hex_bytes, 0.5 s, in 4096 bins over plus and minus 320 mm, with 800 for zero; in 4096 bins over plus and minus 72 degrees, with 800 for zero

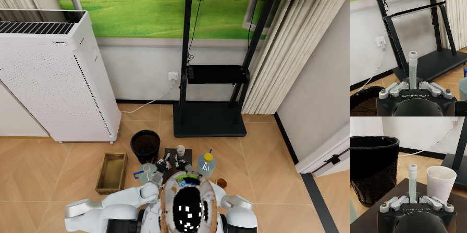R 33 1363 667, -45 42 79, 87 0 49, 15. L -23 1146 581, 31 29 91, 89 24 -38, 15. Camera 1549, 2 78 63, 100 -2 0

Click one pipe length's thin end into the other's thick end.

86B7F77C580B7FD7F8FDA800800800800800800FFF
